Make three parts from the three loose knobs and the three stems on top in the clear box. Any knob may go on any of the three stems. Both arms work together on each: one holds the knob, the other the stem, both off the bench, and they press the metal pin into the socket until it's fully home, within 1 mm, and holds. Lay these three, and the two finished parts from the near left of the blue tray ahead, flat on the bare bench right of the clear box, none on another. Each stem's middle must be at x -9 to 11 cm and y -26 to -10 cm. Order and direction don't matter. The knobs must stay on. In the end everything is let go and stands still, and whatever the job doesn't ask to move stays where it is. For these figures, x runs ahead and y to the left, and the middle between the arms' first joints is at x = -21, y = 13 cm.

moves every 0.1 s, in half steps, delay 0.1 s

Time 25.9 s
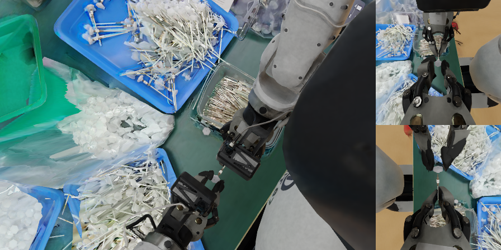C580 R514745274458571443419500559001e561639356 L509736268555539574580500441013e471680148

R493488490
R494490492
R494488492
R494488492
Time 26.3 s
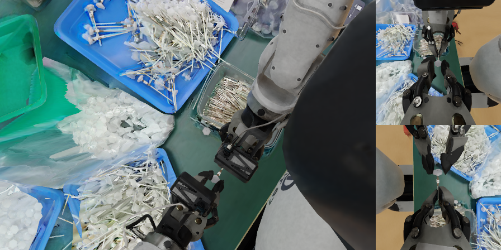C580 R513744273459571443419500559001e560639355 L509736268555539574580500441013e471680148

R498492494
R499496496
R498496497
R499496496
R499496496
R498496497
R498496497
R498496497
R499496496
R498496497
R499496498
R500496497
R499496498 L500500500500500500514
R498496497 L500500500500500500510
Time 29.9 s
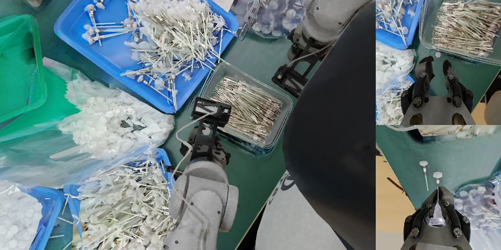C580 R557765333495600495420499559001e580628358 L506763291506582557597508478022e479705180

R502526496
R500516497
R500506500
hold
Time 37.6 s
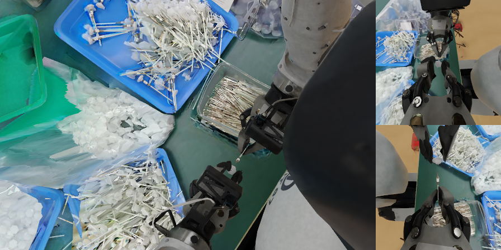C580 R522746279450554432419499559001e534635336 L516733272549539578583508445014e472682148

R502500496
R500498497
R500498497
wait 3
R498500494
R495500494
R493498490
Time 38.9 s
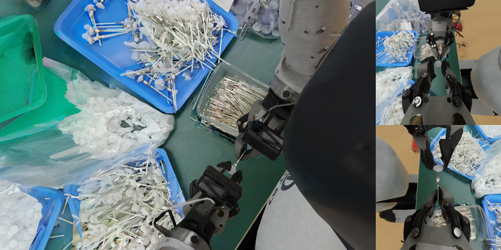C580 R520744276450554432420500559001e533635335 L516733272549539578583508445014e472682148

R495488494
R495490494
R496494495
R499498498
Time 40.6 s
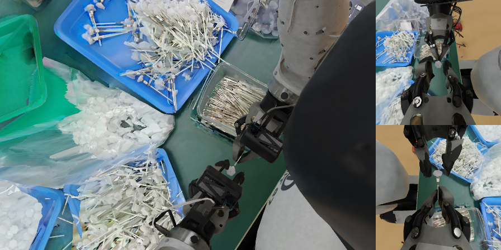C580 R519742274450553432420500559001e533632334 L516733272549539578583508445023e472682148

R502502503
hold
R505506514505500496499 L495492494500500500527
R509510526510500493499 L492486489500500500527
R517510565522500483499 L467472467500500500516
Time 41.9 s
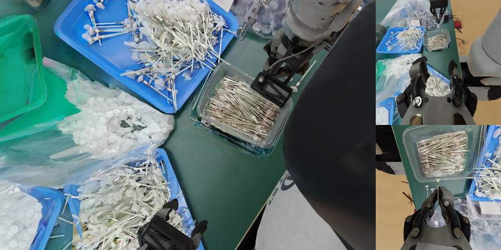C580 R542747322485597480419500559001e535611320 L496721252549539578583507445049e471654136

R548568564522500483499e486560548
R527586532510502493499
R517594512
R511574502
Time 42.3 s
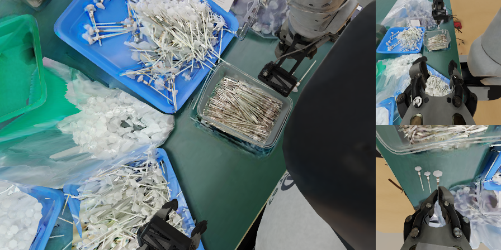C580 R549761333495600495419499559001e532621325 L496721252549539578583508445049e471654136

R509552498
R503530500e503528520
R503518500e507516515
R500510500
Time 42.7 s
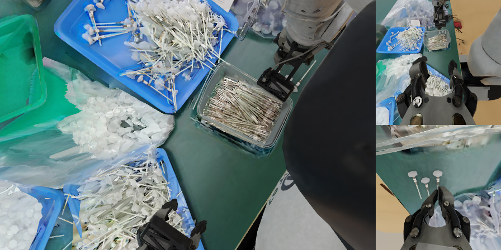C580 R551770334496600494420500559001e531631330 L496721252549539578583508445049e471654136

R500504500
hold
hold
hold
R501502502500500500514
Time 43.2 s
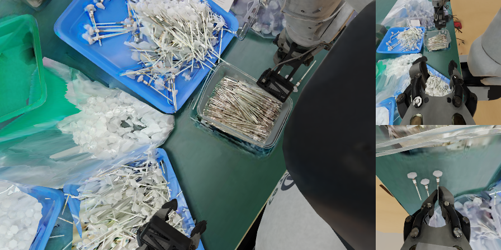C580 R550770333496600494420500559001e531631330 L496721252549539578583508445049e471654136

R500502500500500500509
R500502500500500500506
hold
hold
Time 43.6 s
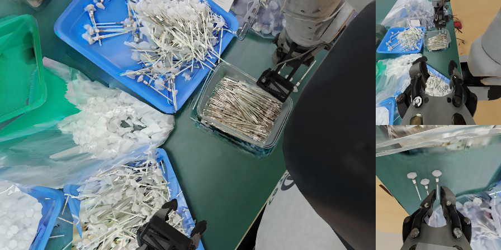C580 R550770333496600494420500559010e531631330 L496721252549539578583508445049e471654136

hold
R500490500
R500482500500502500500
R496448495502518499500
R491418492502532499500
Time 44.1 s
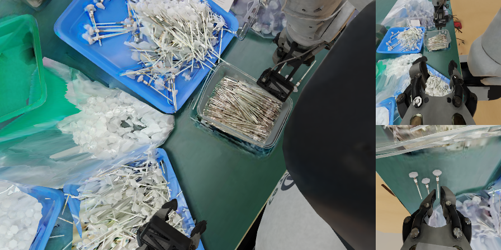C580 R550769333496600494420500560010e531630330 L496721252549539578583508445049e471654136

R459408479502550499500
R434410472502564499500e560392480
R397434460501566502500e549424485
R372456451501568502500
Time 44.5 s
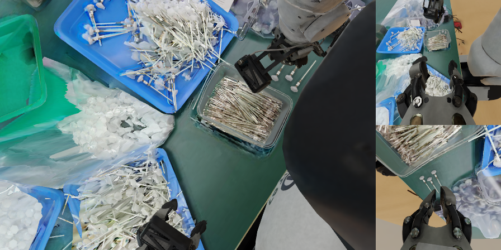C580 R543751328498600497453501588010e539610326 L496721252549539578583508445049e471654136

R360470445501566502500
R357474448501566502500
R358482452500566500500e486522508
R359490457500566500500e477540515
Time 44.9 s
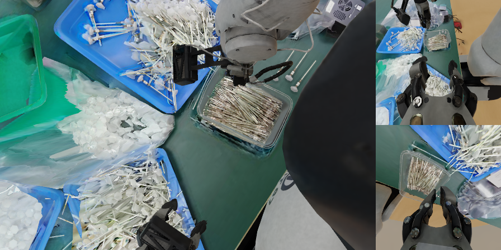C580 R516745319498600501503499600010e540608323 L496721252549539578583508445049e471654136

R363508471496566501500
R364526490497564500500
R391544505499550498500
R411554505497534500500e462588506
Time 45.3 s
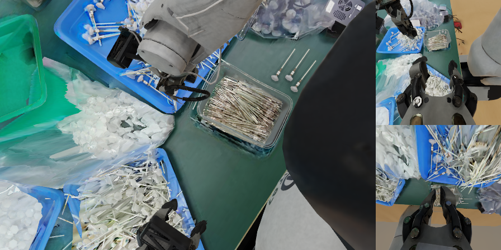C580 R488747316500600501549500587010e533619325 L496721252549539578583508445049e471654136

R451546505499518498500e477568510
R474536499498506501500
R493518500
R498506501
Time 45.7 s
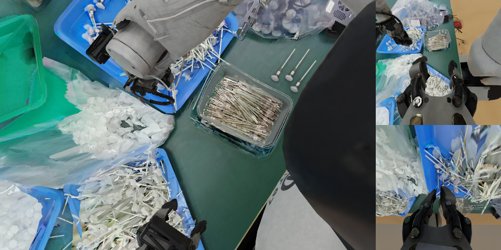C580 R479755317500600500559500581010e528631326 L496721252549539578583508445049e471654136

hold
hold
R500510500
R500518500
R501536502
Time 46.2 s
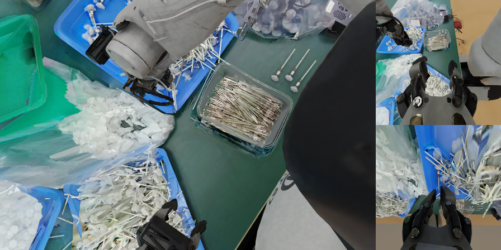C580 R479757317499600500559501581010e528632326 L496721252549539578583508445049e471654136

R500548503
R503546500
R502540499
R500524500
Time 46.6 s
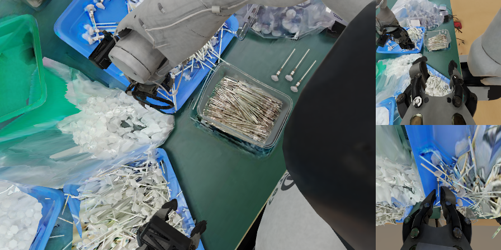C580 R478764317499600500559501581010e526638326 L496721252549539578583508445049e471654136

R503514500e502516506
R500506500500500500490e503508508
R499502498500502500490
hold
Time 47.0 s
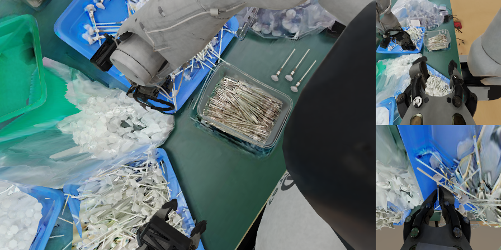C580 R479767317500600500559500581003e526641326 L496721252549539578583508445049e471654136

hold
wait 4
R502496499
R502492499
R500476497
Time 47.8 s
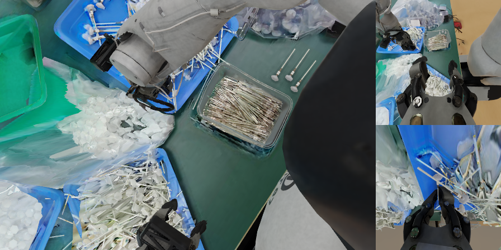C580 R479767317500600500559500581002e526641326 L496721252549539578583508445049e471654136

R499462496
R499440496
R502424496
R500430497e525452516
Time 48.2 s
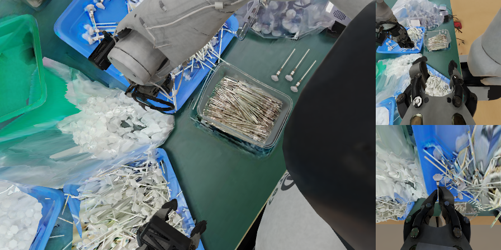C580 R479758316500600500559500581002e527635327 L496721252549539578583508445049e471654136

R502444499e523464517
R503470498
R500488500
hold
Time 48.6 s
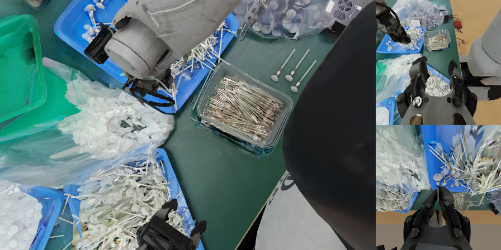C580 R479749315500600500559500580002e531628329 L496721252549539578583508445049e471654136

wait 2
R516494501500488500499
R532488499500476500499
R567480499499456498499
R593472497500438500499
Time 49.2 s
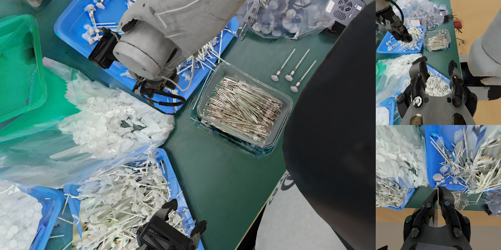C580 R484748314499600500547501588002e533624329 L496721252549539578583508445049e471654136

R609476508502430499499
R613482517502426499499e555450523
R614496534502426499499e556466530
R613506540499428498499
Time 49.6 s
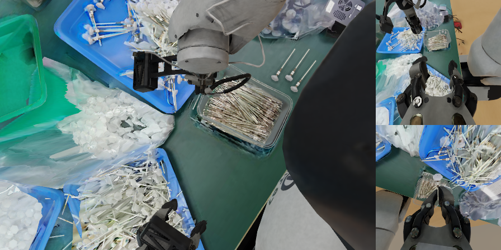C580 R505744316499600500495500600002e542613331 L496721252549539578583508445049e471654136

R615510548500428497499
R614512551500428497499
R609516550500430497499e532490519
R606520547500434497499e528500524
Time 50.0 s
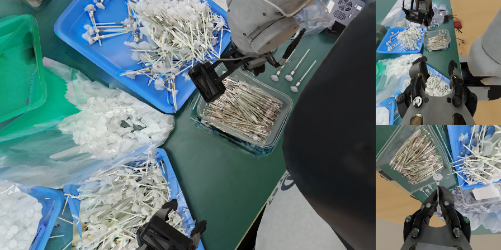C580 R527746326499600500442500582002e548609334 L496721252549539578583508445049e471654136

R582546535500454497499
R563570527500472497499
R539588515499486498499
R524592509
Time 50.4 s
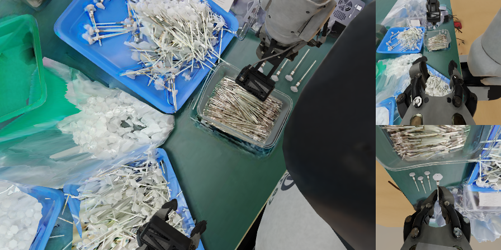C580 R540757333499600500420499559002e549615339 L496721252549539578583508445049e471654136

R512572503
R509550498e496552521
R503528498e502530516
R503518498
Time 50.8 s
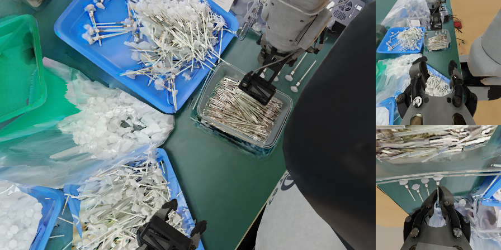C580 R542769333499600500419500559002e545627343 L496721252549539578583508445049e471654136

R500508500
hold
hold
hold
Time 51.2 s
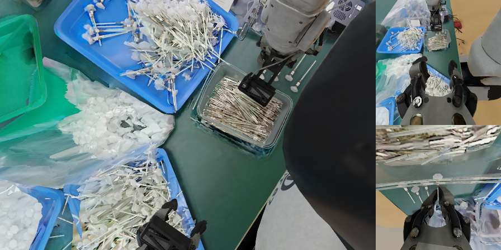C580 R543771333499600500419500559002e545629344 L496721252549539578583508445049e471654136

R501502502500500497514
R503502500500500497509
R500500500500500500506
hold
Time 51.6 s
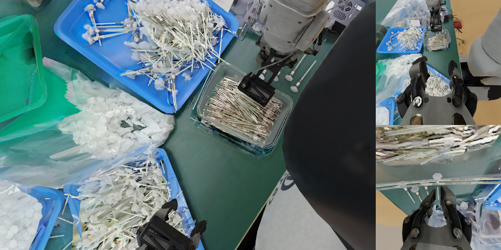C580 R543771334500600500419500559011e545629344 L496721252549539578583508445049e471654136

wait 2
R502492499
R502482499500502500500
R495450496501518502500
R492424493504532502500
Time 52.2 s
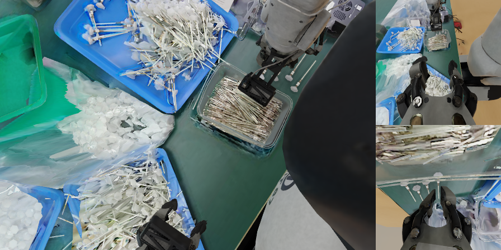C580 R543768333500600500421500561011e546626344 L496721252549539578583508445049e471654136

R467412480506550505500
R448408472509564508500e564440504
R413430458509568508500e536476508
R390452448508568507500
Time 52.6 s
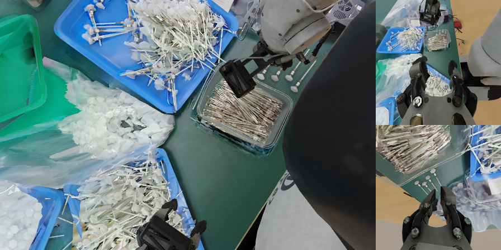C580 R536752329499600506452494588011e554615343 L496721252549539578583508445049e471654136

R375468442509568506500
R376476439508568504500
R373486446508566504500e438562487
R373496459508568501500e431568479
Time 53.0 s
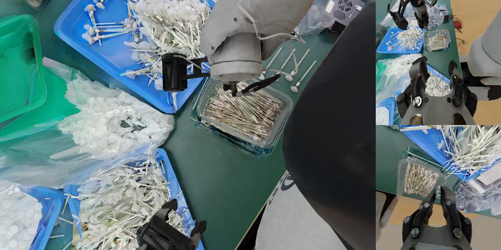C580 R512745320502599515503485599011e548621342 L496721252549539578583508445049e471654136

R376516479507568500500
R376530499507566500500
R400544511504550499500
R420552511502536499500e442560444
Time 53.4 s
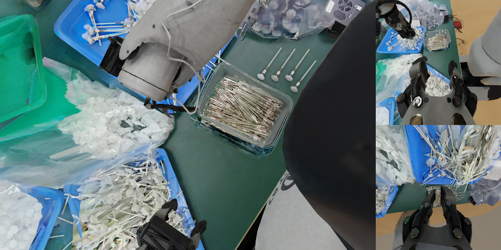C580 R487748318510598518548479585011e534634335 L496721252549539578583508445049e471654136

R456544508502520499500e458534452
R476532508
R494518505
R498508501
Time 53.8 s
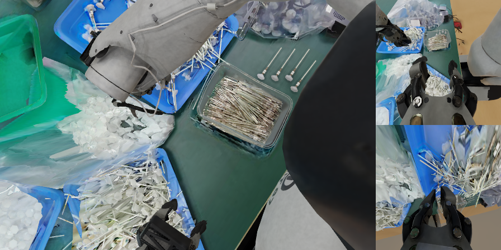C580 R479755319513598518558478579011e527642328 L496721252549539578583508445049e471654136

hold
hold
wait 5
R501508502
R502516503
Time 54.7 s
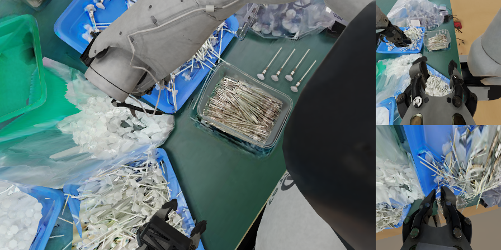C580 R479756320513598518558478579011e526643328 L496721252549539578583508445049e471654136

R505534506
R506546508e487520482
R508544507e486518478
R506534511502498499500
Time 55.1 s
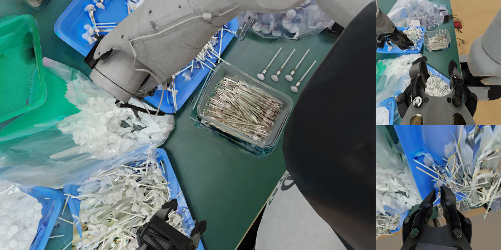C580 R479763320513598517558479579011e525646326 L496721252549539578583508445049e471654136

R503522508
R502512503
R500504500500500500489
R500502500502500499489e494496489
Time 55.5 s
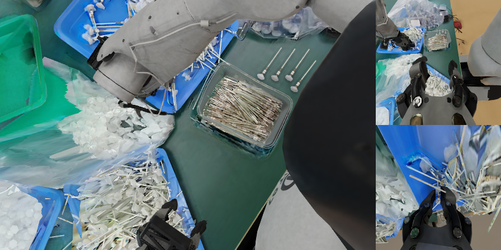C580 R480767322513598518557478579007e524648325 L496721252549539578583508445049e471654136

Re496494491
hold
hold
hold
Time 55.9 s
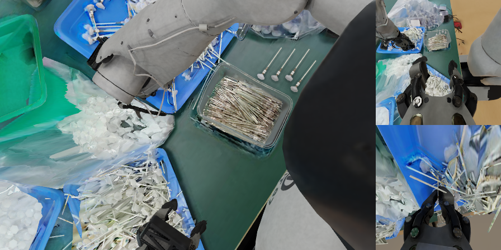C580 R480767322513597518557477579002e524648323 L496721252549539578583508445049e471654136

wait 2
R500496500
R499492498
R494488492
R489486486
R484476479497500502499e492476483
R483468481495500504499e495468486
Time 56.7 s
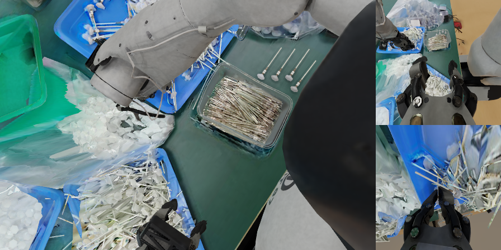C580 R479765319514598517557478579002e524646323 L496721252549539578583508445049e471654136

R488444491495500506499
R497426492490500510499
R498430497490500510499
R499442498490500507499
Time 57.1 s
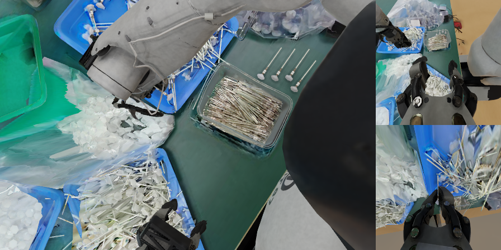C580 R478755317509599512558485580002e525637324 L496721252549539578583508445049e471654136

R500468497495500504499
R499486498
R500498497
hold
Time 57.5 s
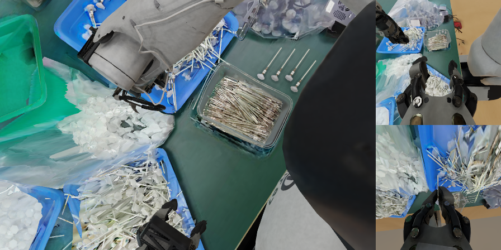C580 R478749317507599510558488581002e528632327 L496721252549539578583508445049e471654136

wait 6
R516494498498490501499
R532490496498478501499
R564482494497456500499
R588476493496438501499
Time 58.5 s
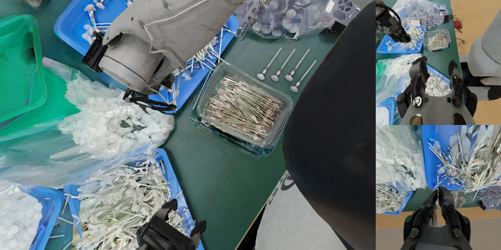C580 R482748315504600509547490588002e531628328 L496721252549539578583508445049e471654136

R605476503496430501499
R608480510494426499499
R609494530496426498499e560458532
R606504547498426497499e558472536
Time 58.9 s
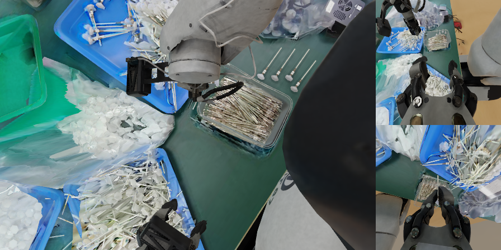C580 R502744316499600506495494600002e540615332 L496721252549539578583508445049e471654136

R607510554496428495499
R605512558496428495499
R600518559496430495499
R599522558496434495499e538498527
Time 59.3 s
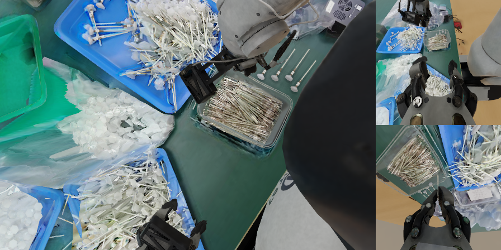C580 R522746326498600502442497582002e550611337 L496721252549539578583508445049e471654136

R578548546496454495499e517528535
R555572533498472497499
R535588519500486497499
R523592510
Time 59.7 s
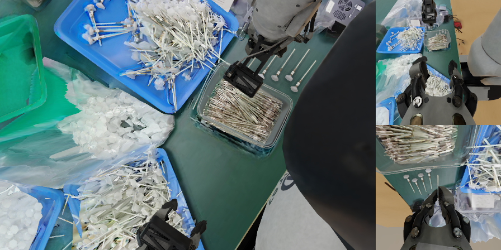C580 R535757334499600500420499560002e552616342 L496721252549539578583508445049e471654136

R512572503
R507550500e496550518
R502528499e504530515
R502518499
